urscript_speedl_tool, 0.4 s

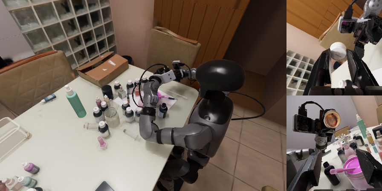R 145 493 620, -77 -25 -59, -63 45 64, 59. L 115 437 610, 47 7 88, 46 83 -31, 26. Camera 654, 0 72 70, 100 0 0

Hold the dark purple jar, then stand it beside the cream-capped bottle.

speedl(in_tool([-0.118, -0.028, 0.005, -0.33, -0.19, -0.31]), a=5) # right
rq_move(63) # right
speedl(in_tool([0.013, 0.026, -0.015, -0.36, -0.32, -0.13]), a=5) # left
rq_move(255) # left
